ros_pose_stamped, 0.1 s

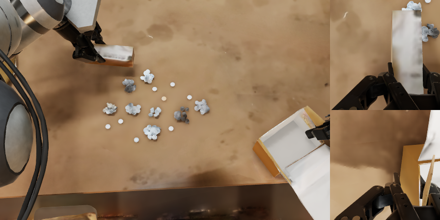R 353 -387 32, 11 39 -91, -42 85 31, 27. L 644 137 71, -10 -41 -91, -97 24 0, 41. Camera 120 37 851, 39 -6 -92, -14 -99 0
right_pose: {position: {x: 0.3528, y: -0.3869, z: 0.0324}, orientation: {x: -0.200, y: 0.958, z: 0.184, w: 0.096}}
right_gripper: {position: 0.0273}
left_pose: {position: {x: 0.6439, y: 0.1373, z: 0.0706}, orientation: {x: 0.602, y: -0.768, z: 0.134, w: 0.172}}
left_gripper: {position: 0.0411}

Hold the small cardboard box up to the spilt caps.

right_pose: {position: {x: 0.3497, y: -0.3848, z: 0.0305}, orientation: {x: -0.199, y: 0.960, z: 0.171, w: 0.099}}
right_gripper: {position: 0.0266}
left_pose: {position: {x: 0.6438, y: 0.1370, z: 0.0706}, orientation: {x: 0.602, y: -0.768, z: 0.133, w: 0.172}}
left_gripper: {position: 0.0013}
